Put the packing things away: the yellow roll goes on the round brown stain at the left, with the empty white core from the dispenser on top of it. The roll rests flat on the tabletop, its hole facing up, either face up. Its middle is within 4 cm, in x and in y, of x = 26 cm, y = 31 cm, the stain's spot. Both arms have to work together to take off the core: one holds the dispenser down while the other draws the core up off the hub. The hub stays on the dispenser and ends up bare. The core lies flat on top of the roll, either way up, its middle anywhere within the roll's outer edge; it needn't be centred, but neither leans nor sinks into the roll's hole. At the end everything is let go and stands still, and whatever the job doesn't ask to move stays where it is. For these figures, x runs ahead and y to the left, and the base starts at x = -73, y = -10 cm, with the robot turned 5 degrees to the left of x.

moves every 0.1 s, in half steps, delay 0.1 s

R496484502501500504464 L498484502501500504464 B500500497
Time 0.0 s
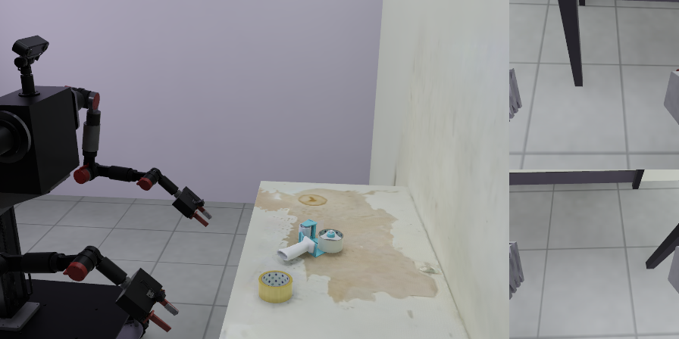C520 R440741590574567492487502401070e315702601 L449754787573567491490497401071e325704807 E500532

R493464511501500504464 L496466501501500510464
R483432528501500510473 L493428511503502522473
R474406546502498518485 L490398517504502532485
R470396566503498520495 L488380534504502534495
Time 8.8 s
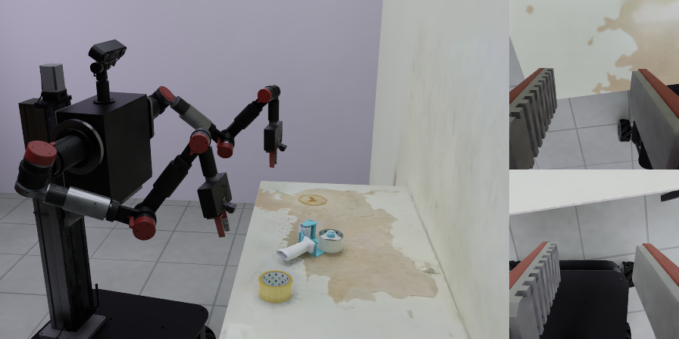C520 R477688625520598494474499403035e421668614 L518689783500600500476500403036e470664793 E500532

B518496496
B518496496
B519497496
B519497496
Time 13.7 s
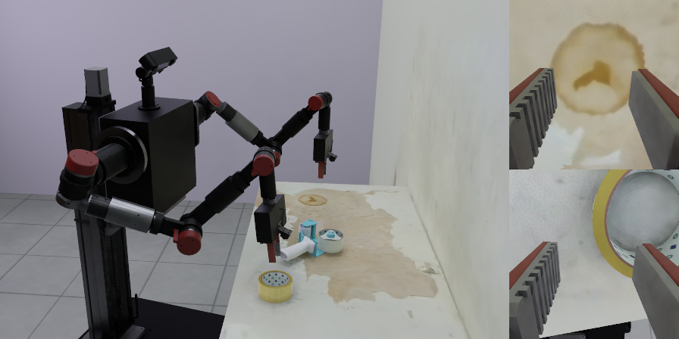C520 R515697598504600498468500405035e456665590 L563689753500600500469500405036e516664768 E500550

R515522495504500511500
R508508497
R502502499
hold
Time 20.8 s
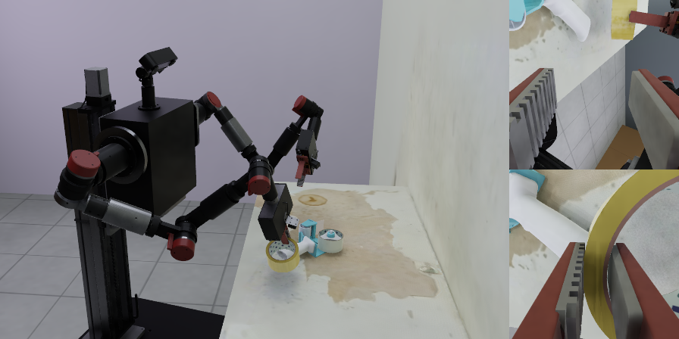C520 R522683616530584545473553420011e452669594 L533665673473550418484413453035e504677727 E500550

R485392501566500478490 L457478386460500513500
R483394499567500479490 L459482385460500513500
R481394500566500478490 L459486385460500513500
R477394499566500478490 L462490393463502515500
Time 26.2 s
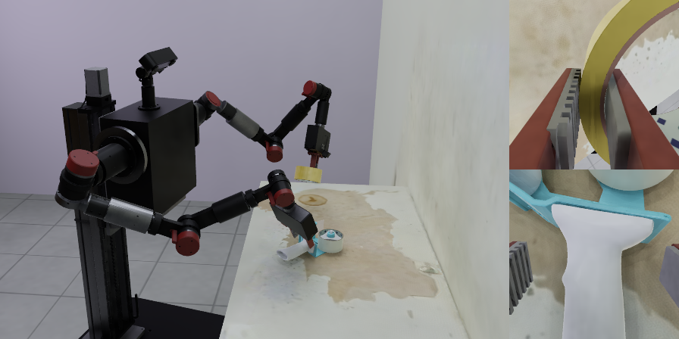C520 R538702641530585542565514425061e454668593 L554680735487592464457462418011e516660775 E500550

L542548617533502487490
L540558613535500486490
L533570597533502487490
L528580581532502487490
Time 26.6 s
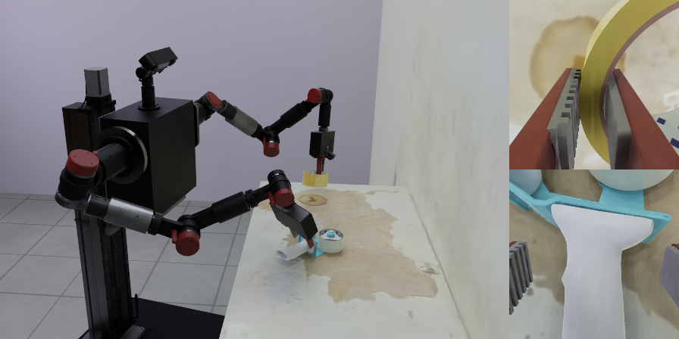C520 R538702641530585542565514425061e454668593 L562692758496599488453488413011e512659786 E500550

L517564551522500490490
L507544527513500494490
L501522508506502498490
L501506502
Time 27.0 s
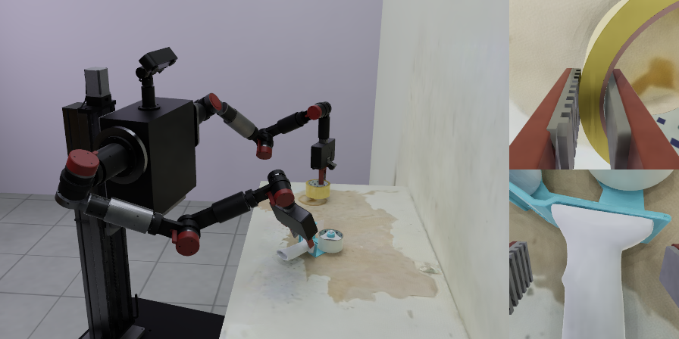C520 R538702641530585542565514425061e454668593 L564703765500600500452500412011e508661790 E500550

hold
hold
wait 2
R496504501502502499500 L501504502
R493508504 L500510500
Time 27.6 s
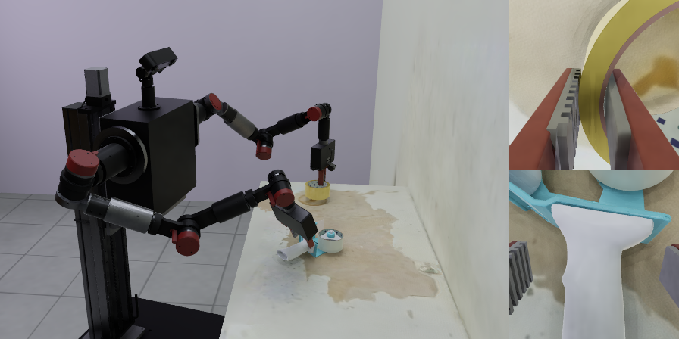C520 R537702641531585543565514425061e453669593 L565703765501600500452500412011e508662790 E500550

R492520507500506500500 L500516500500498500490
R492530507500508500500 L500522500
R493536504 L500516500
R498538501 L498508501
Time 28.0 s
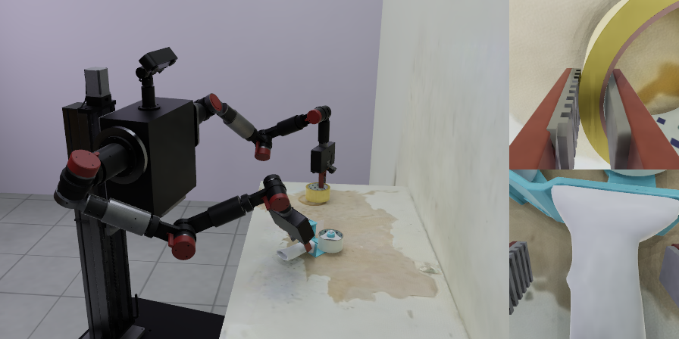C520 R536707643532585542562514423061e450672594 L564706765501600500452500412011e507663790 E500550

R500526500500500500460 L498502501500500500516
R498514501500500500460 L500500500500500500516
R500506500500500500460 L500500500500500500511
R500502500501500502460
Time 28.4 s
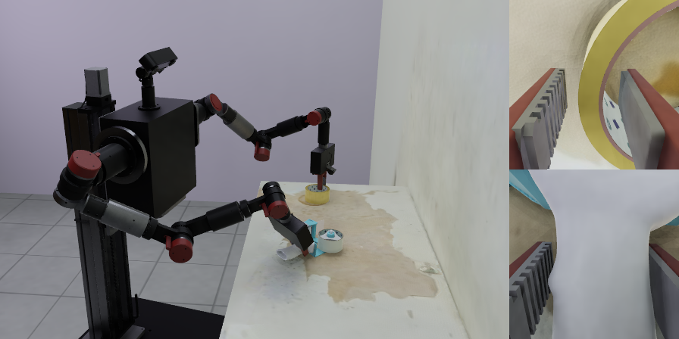C520 R536711643532585542562514423037e449674595 L564707765501600500452500412026e507663790 E500550

R500500500500500500464
R500500500500500500464
R499502498500500500464
R500500500
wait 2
L500488500
L500474500
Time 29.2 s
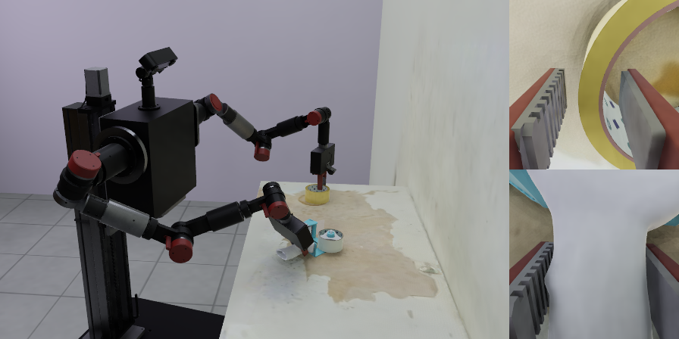C520 R536711643532585542562514423037e449674595 L564706765501600500452500412026e508663789 E500550

L498450482502490499487
L497432465501482497487
L494434426501472497493
L489444398503460497500
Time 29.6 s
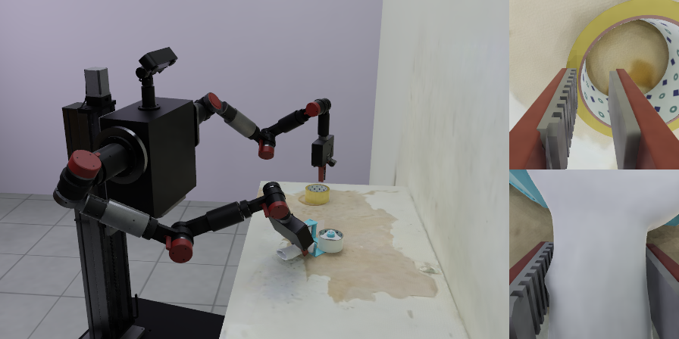C520 R536711643532585542562514423037e449674594 L563694757501600501466501406014e513661782 E500550

R500500500503500497490 L487456380503458495500
R500502500505500496490 L486464372501458496500
R500506500506500494490 L484472370501458496500
R500504500506500492490 L484474370503458495500
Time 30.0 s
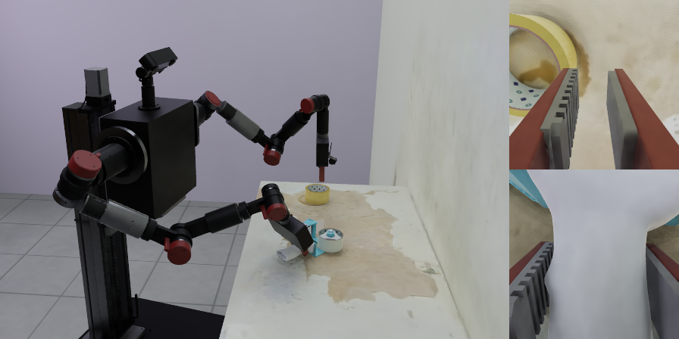C520 R536711643535583544563514424037e447676594 L560686731504600503499503400014e520660761 E500550

R500504500506500494490 L485478368503458495500
R500504500506500494490 L483480369503458495500
R499504498504502494490 L483484369501456496500
L482488367501456497500e493470393
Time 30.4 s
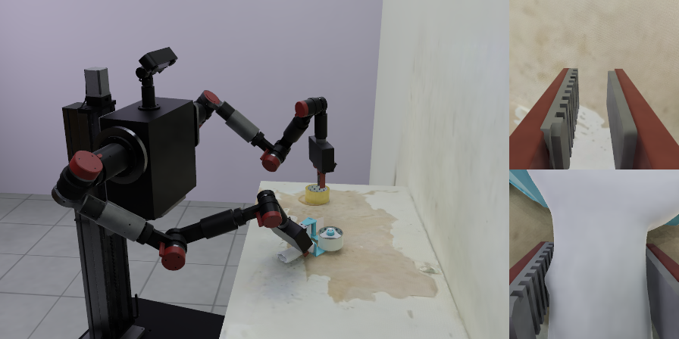C520 R536712643539579547564514424037e444679594 L557683704505600506533504406014e521658736 E500550

L482494367503458497500e486466397
L483496369503458495500
L481506369503456495500
L482516371503456495500
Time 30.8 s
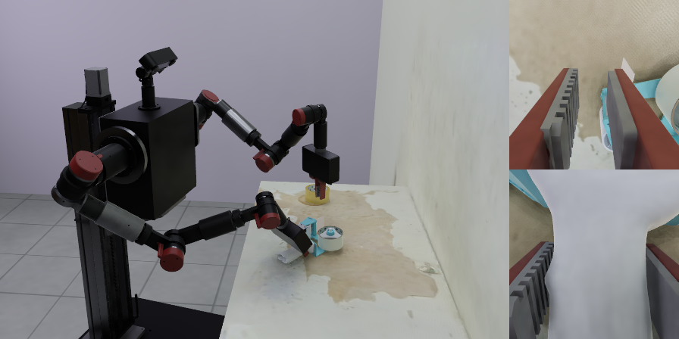C520 R536712643539579547564514424037e443680594 L553683677505599510563505422014e517651715 E500550

L485534393501464497500
L487550418501470497500
L494548458501480497500
L497540484500492500500
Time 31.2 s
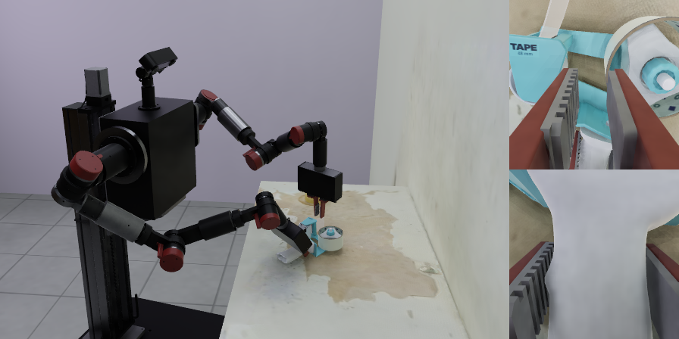C520 R537712643540579547563514424037e443680594 L551691659505599512579504438014e512647702 E500550

L499522498
L499506498e492506494
Le494504494
hold
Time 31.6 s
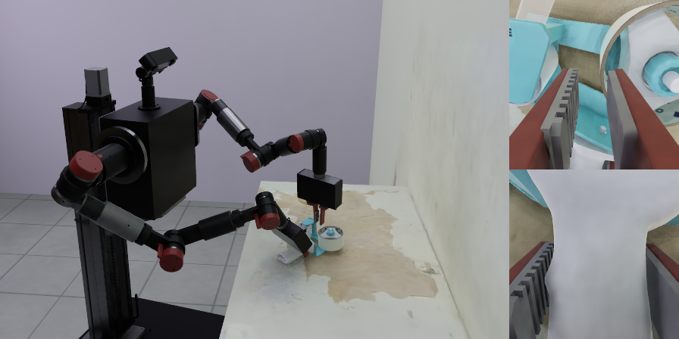C520 R537712643540579547563514424037e443680594 L551694658505599513580504440014e510648701 E500550

hold
hold
L500506500
L500510500
L500516500
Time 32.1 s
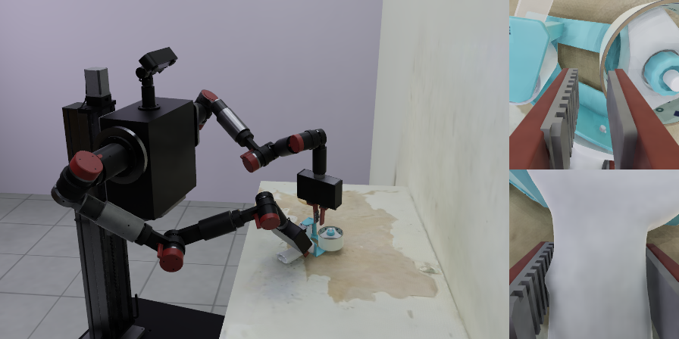C520 R537712643540579547563514424037e443680594 L551695658504599512580504440014e510649701 E500550

L502520499499500498500
L503516501
L501510502
hold
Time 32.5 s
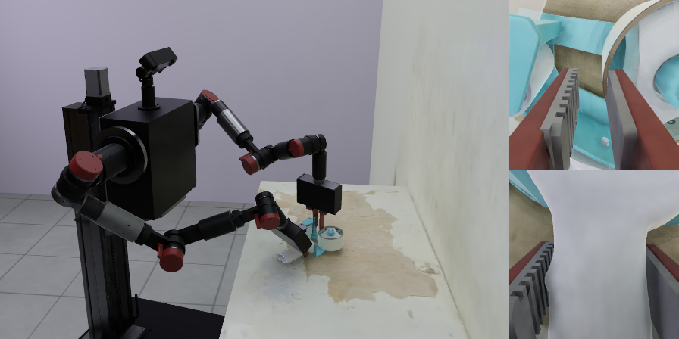C520 R537712643540579547563514424037e443680594 L551699659504599513580504440014e509651701 E500550

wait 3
L497502497
L492502494
L484506489
L478510486
L475510483
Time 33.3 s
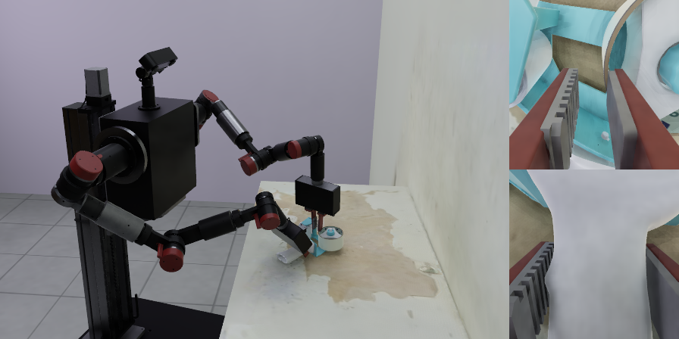C520 R537712643540579547563514424037e443680594 L549700657505599512580504440014e508653700 E500550

L475510483498502501500
L475510483
L478508486
L486506490
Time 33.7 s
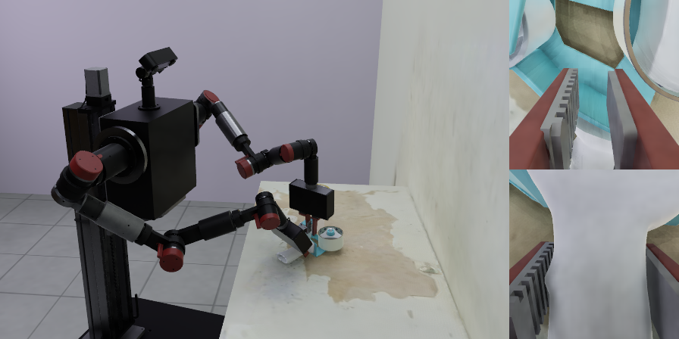C520 R537712643540579547563514424037e443680594 L544702653504599511579503439014e505655699 E500550

L492502494
hold
hold
hold
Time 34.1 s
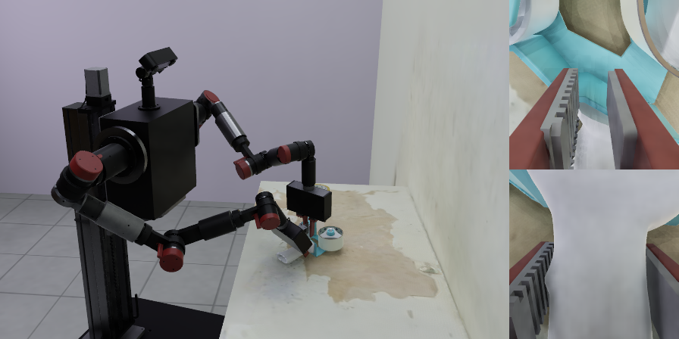C520 R537712643540579547563514424037e443680594 L543702653504599511579503439014e505655698 E500550

hold
L500494500
L502488499
L510484505
L518482511
L527486518
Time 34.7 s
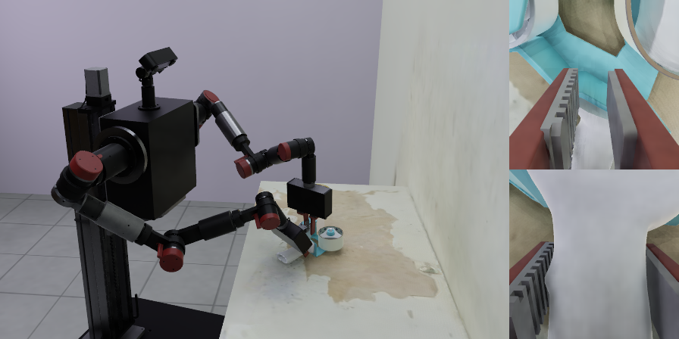C520 R537712643540579547563514424037e443680594 L544699653505599511579503439014e506653698 E500550

L534492525503498501500
L533496523
L530496519
L516496511
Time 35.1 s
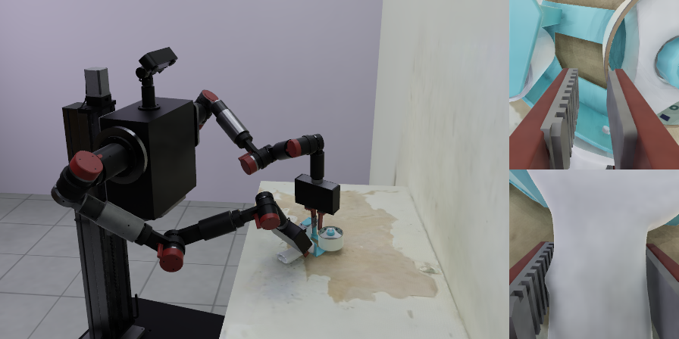C520 R537712643540579547563514424037e443680594 L551698658505599513580504440014e509650700 E500550

L505498503
hold
hold
hold
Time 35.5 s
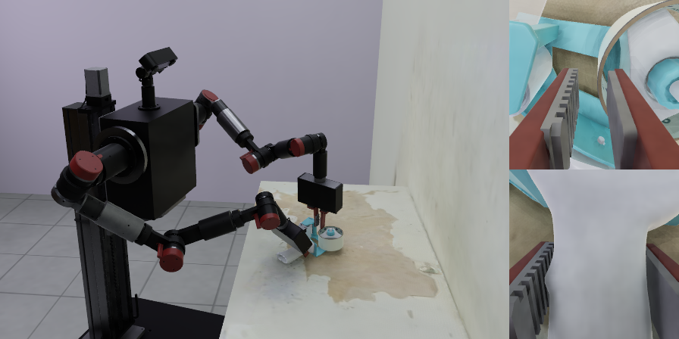C520 R537712643540579547563514424037e443680594 L552697659505599513580504440014e510650701 E500550

L500504500
L499510498
L500514500
L501518502
L501512502500500500493
L500504500500500500493
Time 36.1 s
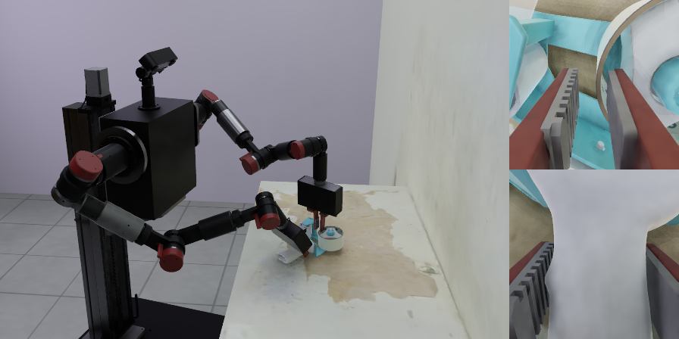C520 R537712643540579547564514424037e443680594 L552700658504599512580504440009e509651701 E500550

L500502500
L499506503
L501516502
L503524501
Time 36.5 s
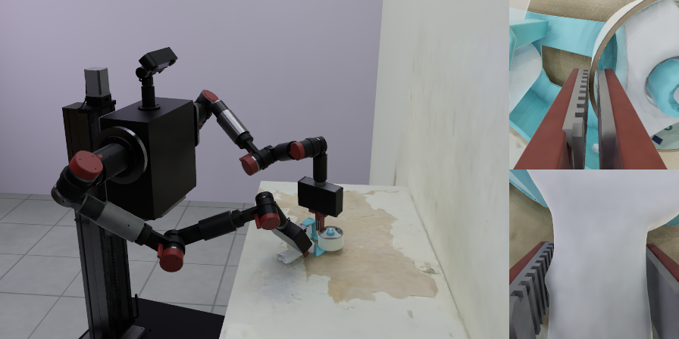C520 R537712643540579547564513424037e443680594 L552702658505599511580503440004e509652702 E500550

L503522501
L501520502
L502512499500500500496
L502504499
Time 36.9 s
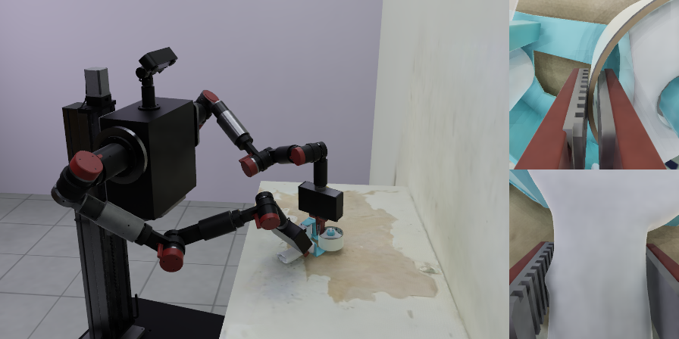C520 R537712643540579547564513424037e443680594 L553705659505599512580503440003e509654702 E500550

hold
hold
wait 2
L499496498
L499490498
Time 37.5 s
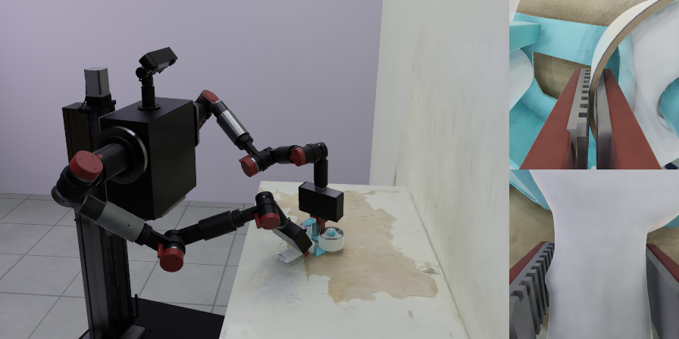C520 R537712643540578547563514424037e443680594 L553705659505599512580503440003e509653702 E500550

L499488498
L499488498
L497488499
L497488499
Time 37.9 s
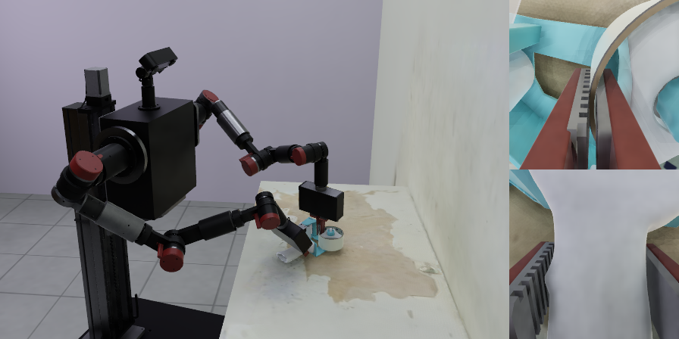C520 R536712643540579548564514424037e443680594 L553704659505599513580504440003e509652702 E500550

R500502500 L499490498
L499490498
L499490498
L497490499
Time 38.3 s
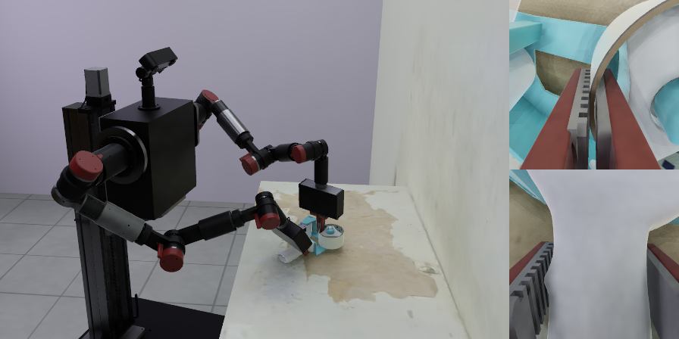C520 R537711644540578548564514424037e443680594 L553702659505599513580504440003e509651702 E500550

R502502499 L497490499
R502504499 L497492499
R499504498 L499492498
R499504498 L499490498
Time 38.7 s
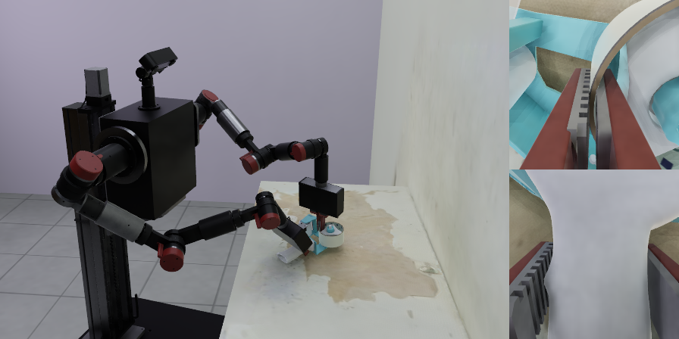C520 R537712643540579547563514424037e443680594 L553700658505599513580504440003e509650701 E500550

L499494498
hold
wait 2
L500494500
L499488498
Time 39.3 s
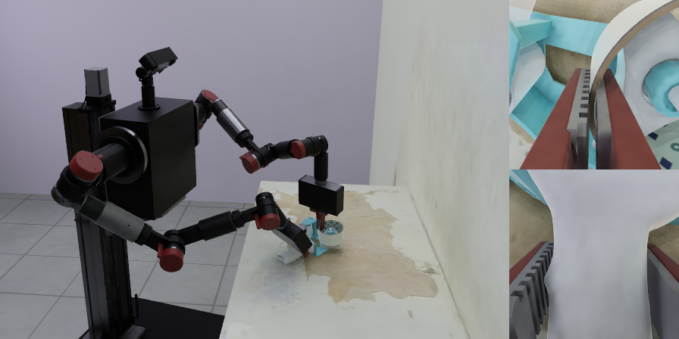C520 R537712643540579547563514424037e443680594 L552699658505599513580504440003e510649701 E500550

L499474496
L499464496
L498450494
L497440492
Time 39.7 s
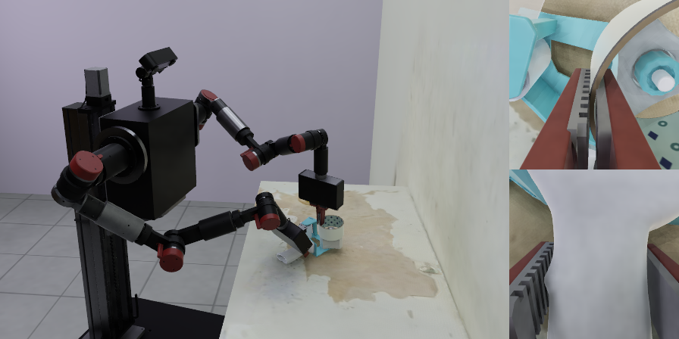C520 R537712643540579547563514424037e443680594 L552691657505599513580504440003e510645699 E500550

L497452492
L499470496
L499486498
hold
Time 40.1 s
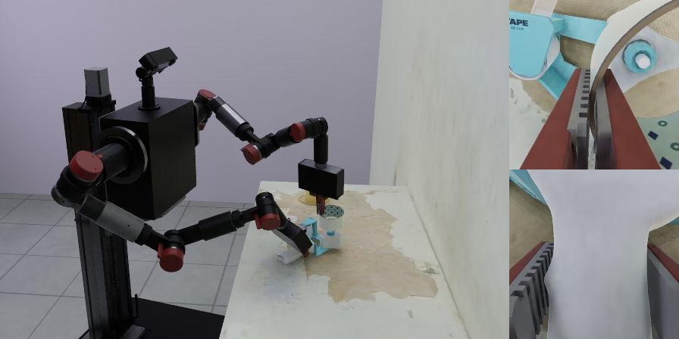C520 R537712643540579547563514424037e443680594 L552684656505599512580504440003e511640698 E500550

hold
hold
R500500500 L505496520500508500499
R499498498499498503490 L507494540499516503499
R499494498494498508490 L514492580499530504499
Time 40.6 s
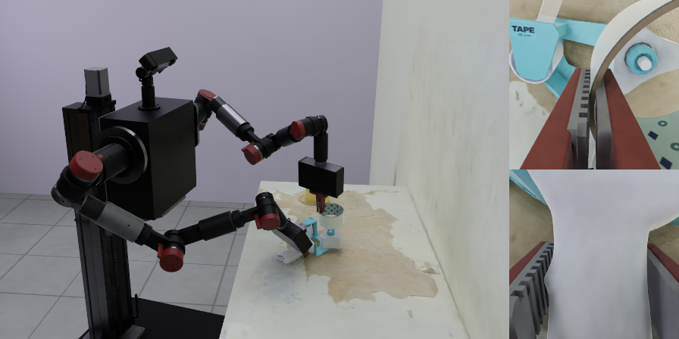C520 R537712643539579547564514424037e444679594 L552683660505599512576504435003e513643702 E500550

R500490500491500511490 L518490610497542505499
R498490501491500510490 L518494629497546505499
R498492501492500507490 L517496631497548505499
R500496500497500503526 L518498633499548504499
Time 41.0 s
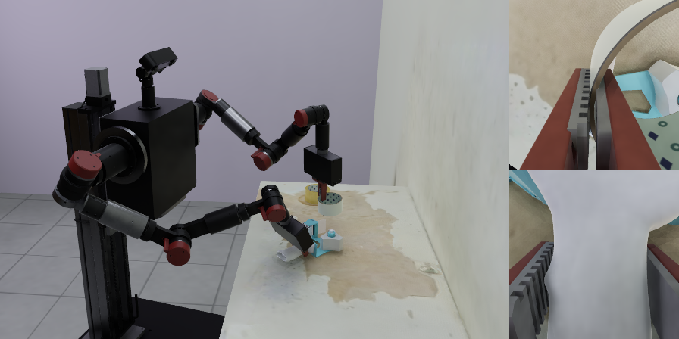C520 R536711643533584542561515422037e448675594 L556681685505600508548505413003e519652719 E500550

R500498500500498500526 L515500632499548504499
R500492500500498500522 L515502632497550505499
R499488498500498500510 L516504634497548505499
R497464491 L516506634499548504499
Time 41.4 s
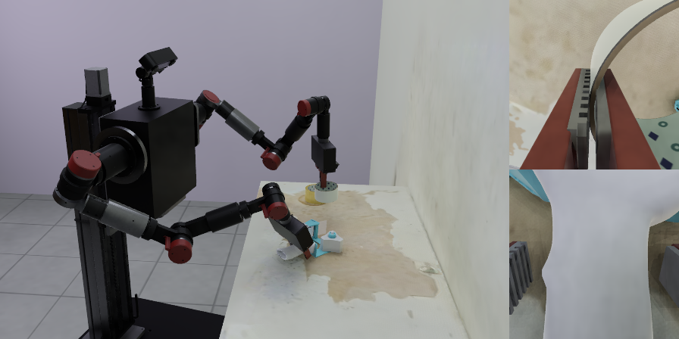C520 R536711642533585542561514422061e449673594 L559681712504600505512505401003e523656743 E500550

R495440480 L513508633497548505499
R503428465 L513512633497548505499
R509426453 L515516632497548505499
R512440449 L515522630498546507499
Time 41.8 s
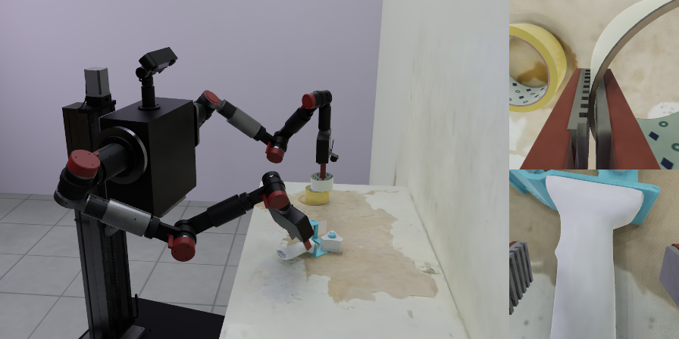C520 R536698635532585542562514423061e452670591 L562684740501600503473503404003e521656768 E500550

R515454451 L515528630499546504499
R510474467 L513532606499538504499
R506488485 L511532581499530504499
R501494497e501494510 L505518540499516503499
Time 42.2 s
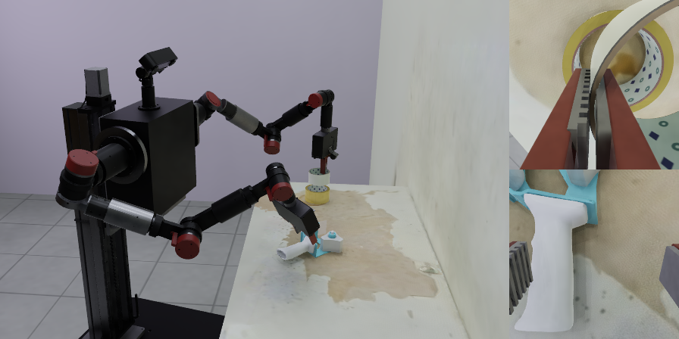C520 R539691628533585542561514422061e456666587 L565690762498600502445501417003e515654785 E500550

Re499496511 L500506513
R499498503
hold
hold
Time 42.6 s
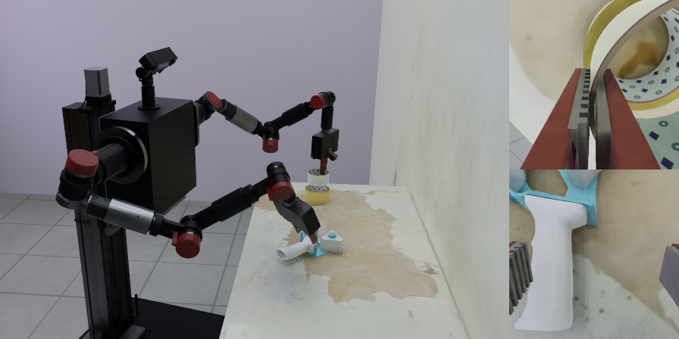C520 R539691628533585542562514423061e456666588 L565691764498600502444500417003e514654788 E500550

hold
L500506500
L497512499
L497520499502498499499
L497526499
L497522499
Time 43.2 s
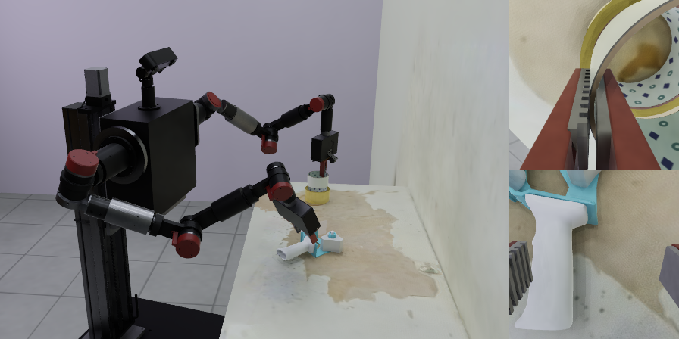C520 R539691628533585542562514423061e456666588 L564695764498600502445501417003e513656788 E500550

L498514501
L500506500
L500504500
L500502500499500498523
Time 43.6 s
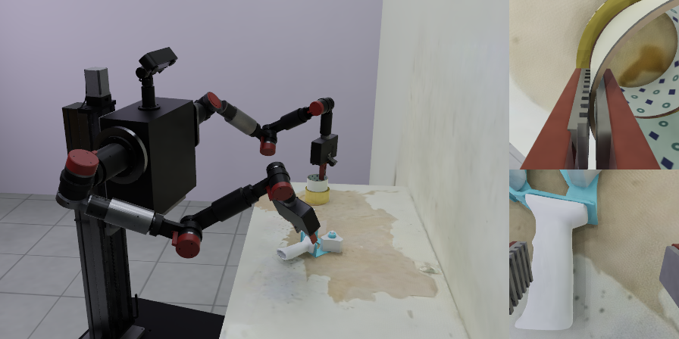C520 R539691628533585542562514423061e456666588 L564697764498600502445501417003e512657788 E500550

L500500500499500498523
L500500500500500500515
hold
hold
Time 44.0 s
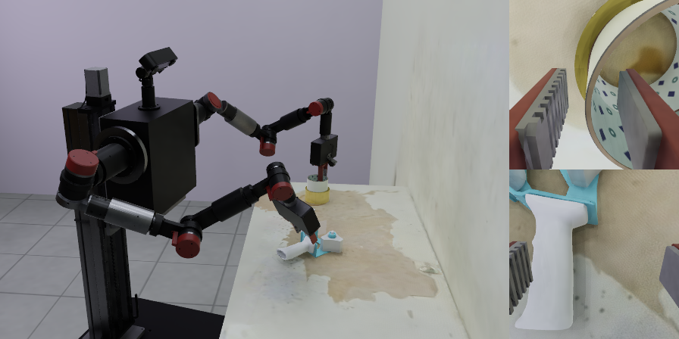C520 R539691628533585542562514423061e456666588 L564697763499600502445501417024e512657788 E500550

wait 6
L500486500
L500474500
L503452501500500500516
L505434503500500500516
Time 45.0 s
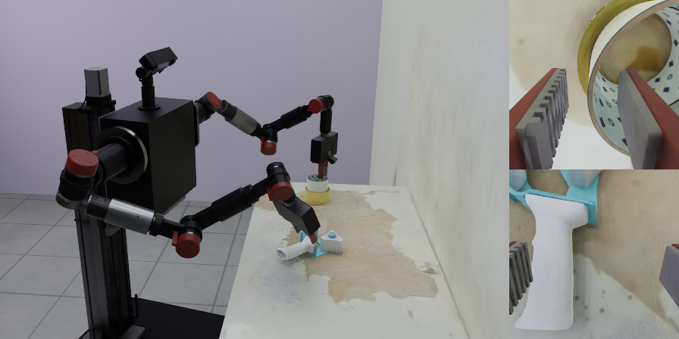C520 R539691628533585542562514423061e456666588 L565691763499600502445501417032e514654787 E500550

L522426508497500499508
L535428511497500497500
L541446514
L541462516497500497500
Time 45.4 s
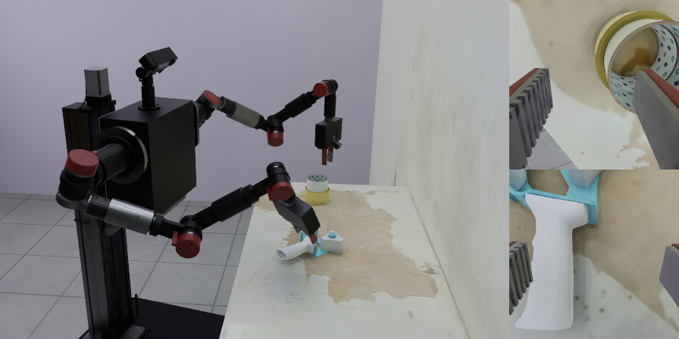C520 R539691628533585542562514423061e456666588 L571677766500600500445500417040e518645786 E500550

L525480511
L507494502
hold
hold
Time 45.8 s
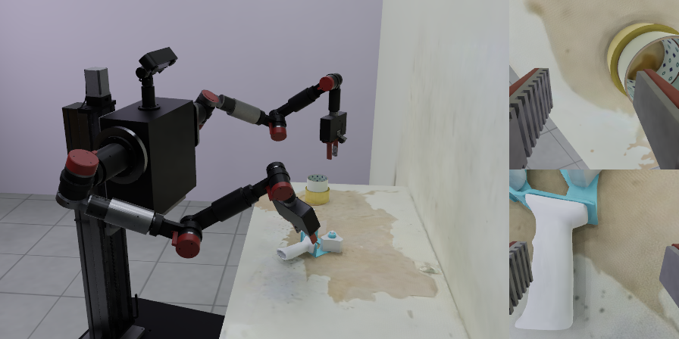C520 R539691628533585542562514423061e456666588 L573675767501600499445500416040e520641785 E500550

hold
hold
hold
hold
